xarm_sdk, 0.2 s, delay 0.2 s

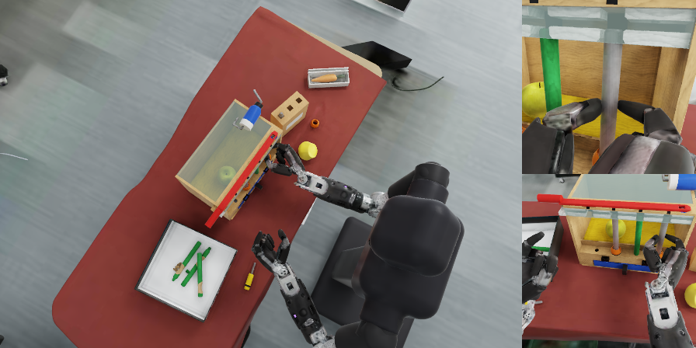R 469 -160 140, 100 6 2, 6 -100 6, 15, tips 19 19 140, 20 60 144, 4 36 87, -12 31 84, -31 30 83. L 341 91 245, 20 -61 77, 86 48 16, 48, tips 13 9 141, 13 80 147, 15 37 84, 30 31 80, 47 27 75. Camera 324 192 1409, 10 -21 -97, -91 -42 0
right.set_servo_cartesian([468.7, -160.0, 139.7, 75.1, -86.6, 108.5])
right.set_gripper_position(127)
right.move_thumb(19.0, 19.0, 140.5)
right.move_index(20.0, 60.4, 144.3)
right.move_middle(4.2, 36.0, 87.4)
right.move_ring(-12.2, 30.9, 84.3)
right.move_little(-30.7, 30.2, 82.5)
left.set_servo_cartesian([341.3, 90.6, 244.9, 11.6, 38.4, -53.4])
left.set_gripper_position(395)
left.move_thumb(13.5, 9.1, 140.8)
left.move_index(12.9, 79.9, 147.0)
left.move_middle(14.5, 37.0, 84.0)
left.move_ring(29.7, 30.7, 79.9)
left.move_little(46.6, 26.9, 74.9)

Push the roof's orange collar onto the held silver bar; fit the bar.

right.set_servo_cartesian([468.1, -161.2, 130.2, 90.6, -86.8, 92.9])
right.set_gripper_position(0)
right.move_thumb(19.0, 18.5, 140.6)
right.move_index(20.0, 60.2, 144.2)
left.set_gripper_position(460)
left.move_thumb(13.5, 9.5, 140.8)
left.move_index(12.9, 79.6, 147.0)
